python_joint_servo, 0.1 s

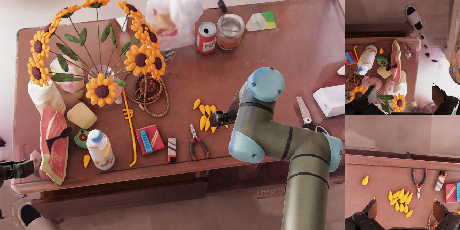R joints 65 -97 113 -115 -82 -27, 498 -265 225, 20 8 -98, -8 100 6, 88. L joints 71 -128 112 -103 -81 -14, 371 289 420, 49 1 -87, 3 100 2, 88. Camera -2 -27 1297, 45 -6 -89, -14 -99 0
right.servo_j([1.141, -1.689, 1.964, -2.013, -1.424, -0.474])
right.gripper.move(0.088)
left.servo_j([1.246, -2.226, 1.953, -1.797, -1.418, -0.241])
left.gripper.move(0.088)

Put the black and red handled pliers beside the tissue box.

right.servo_j([1.294, -1.467, 1.986, -2.164, -1.514, -0.364])
